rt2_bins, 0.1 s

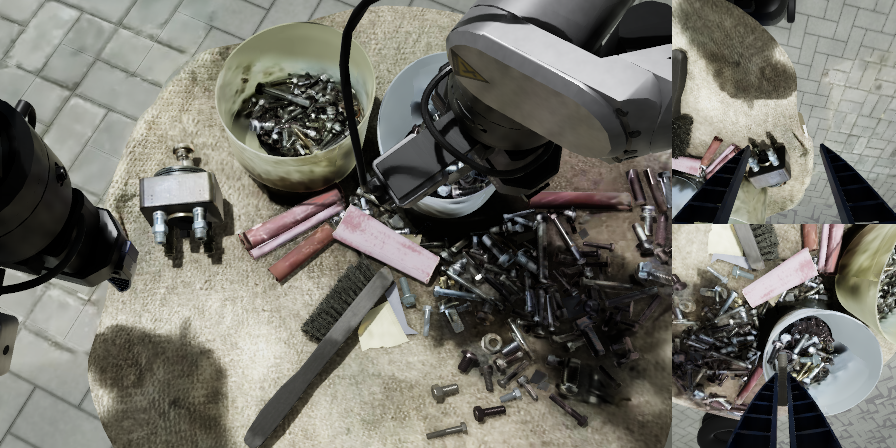R 453 -65 136, 12 1 -99, 70 71 10, 8. L 273 250 144, 0 0 -100, -1 100 0, 69. Camera 134 -5 767, 34 8 -94, 22 -98 0

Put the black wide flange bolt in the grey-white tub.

0 132 127 126 127 127 130 255 128 128 128 128 128 128 80
